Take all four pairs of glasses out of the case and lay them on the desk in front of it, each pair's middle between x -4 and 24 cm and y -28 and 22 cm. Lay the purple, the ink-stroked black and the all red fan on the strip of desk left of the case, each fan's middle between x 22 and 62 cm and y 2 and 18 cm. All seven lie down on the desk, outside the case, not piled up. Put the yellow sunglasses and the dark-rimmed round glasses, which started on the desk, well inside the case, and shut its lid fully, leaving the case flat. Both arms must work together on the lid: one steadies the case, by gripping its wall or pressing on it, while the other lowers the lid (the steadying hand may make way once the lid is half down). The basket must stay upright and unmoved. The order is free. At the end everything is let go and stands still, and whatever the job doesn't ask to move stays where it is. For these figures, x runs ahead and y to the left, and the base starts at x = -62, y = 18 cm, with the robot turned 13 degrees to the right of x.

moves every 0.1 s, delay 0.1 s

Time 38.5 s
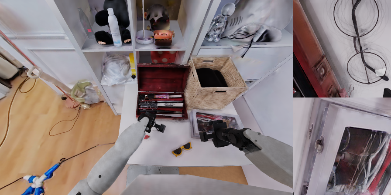C557 R585660296502594534487467593080e654599195 L499677322508595531457531415065e430649221 E500558

L511489534493512504500
L510493526494509504500e503492547
L510487532496509504500e502488552
L509488534493513505500
L504492530494510504500
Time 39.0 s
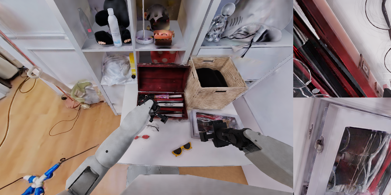C557 R585660296502594534487467593080e654599195 L503676332506599515438516423065e433646242 E500558

L508489534495509503500e505483548
L513489533493513504500e505477555
L508494527494511505500e501478548
L505495534495509505500e504477547
L505499532495509504500
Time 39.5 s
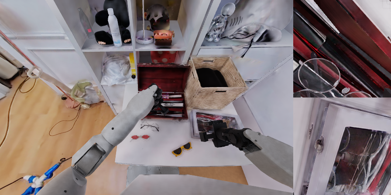C557 R585660296502594534487467593080e654599195 L507674345502600504426505433065e435640261 E500558

L503502524496507503500
L504506511498503501500e497486520
L504511501e489488514
L498510502
L491505507
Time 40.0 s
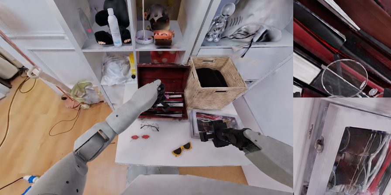C557 R585660296502594534487467593080e654599195 L510680349500600499420500439065e435634272 E500558

L496502505
L500503502e489489511
L500505501e487487513
L495503504
L493501508
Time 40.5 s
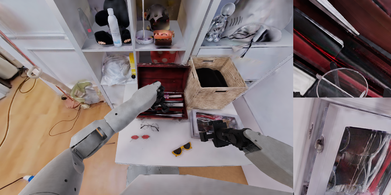C557 R585660296502594534487467593080e654599195 L510683350500600499421500439065e432632274 E500558

L498500504
Le497494506
L500498501e496494506
L499496502
L497496504
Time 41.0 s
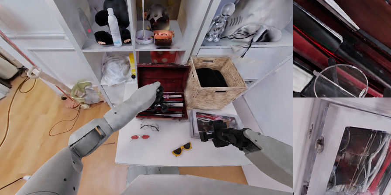C557 R585660296502594534487467593080e654599195 L509684350500600500421500439065e431630275 E500558

L499496503
L500497501
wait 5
L500503500
L500508501
L500511501
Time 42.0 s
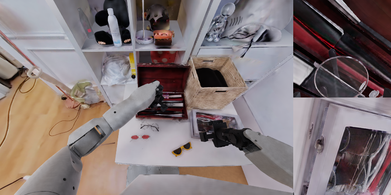C557 R585660296502594534487467593080e654599195 L509684351500600500421500438065e431630276 E500558

L500511500e497493506
L501509499e495491508
L499505501
L496502506
L497505503
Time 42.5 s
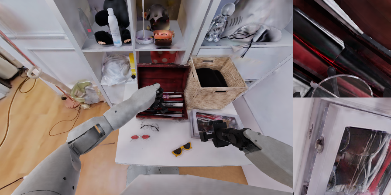C557 R585660296502594534487467593080e654599195 L509689351500600500421500439065e430628278 E500558

L500505501
L500504500e497493506
L500504499e496492507
L500500501
L498499502
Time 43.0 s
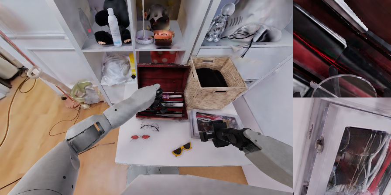C557 R585660296502594534487467593080e654599195 L509690352500600501421500439065e429627279 E500558

L499500500499500500495
L500500500499500500495
L500501499500500500492
L500500499500500501492
L500499500500500500492
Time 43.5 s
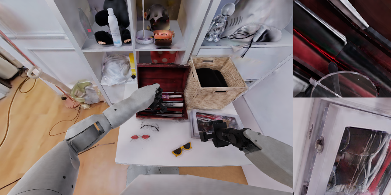C557 R585660296502594534487467593080e654599195 L509691352500600500421500438054e429626279 E500558

L500499500500501500492
L500499500500500500492
L501499500500500500492
L500499500500500500495
L499499500500500500506
